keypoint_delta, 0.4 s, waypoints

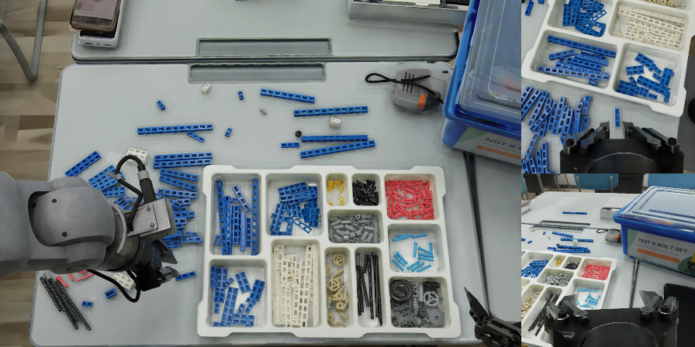R 318 859 193, -23 56 79, 96 2 26, 88. L -128 950 235, 27 96 7, 26 0 -96, 17. Camera 997, 0 93 38, 100 0 0

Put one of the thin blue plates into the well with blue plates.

L500507497501499495499499504
